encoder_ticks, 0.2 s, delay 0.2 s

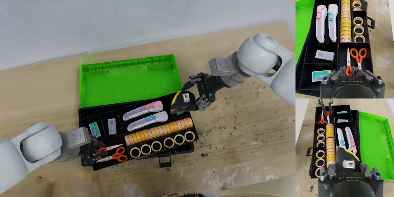R joints -37 35 -18 105 8 -30 -64, 377 -132 185, 2 54 -84, 100 -4 0, 64. L joints 10 -22 71 -114 -31 29 27, 295 144 104, 3 -44 -90, -100 -7 0, 19. Camera 86 51 1118, 33 -7 -94, -22 -98 0
1629,2447,1843,3247,2139,1706,1323,64,2162,1794,2857,756,1697,2374,2354,19

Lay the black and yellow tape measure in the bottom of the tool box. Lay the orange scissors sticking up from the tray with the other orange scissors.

1629,2447,1843,3247,2139,1706,1323,23,2162,1794,2857,756,1697,2374,2354,34
